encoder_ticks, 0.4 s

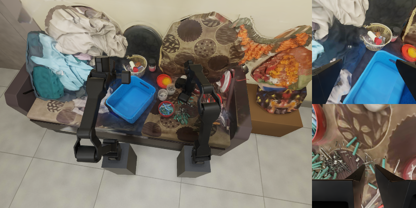R joints 8 115 89 -65 0 -54, 370 -180 68, -1 0 -100, 89 -46 -1, 15. L joints -1 71 73 -44 0 1, 354 226 281, 75 0 -66, -2 -100 -2, 86. Camera -174 -15 966, 47 3 -88, 4 -100 -1
2139,3353,3056,1313,2049,1430,15,2036,2851,2881,1547,2044,2058,86

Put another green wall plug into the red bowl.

2074,3414,3103,1328,2056,1354,17,2036,2851,2881,1547,2044,2058,86
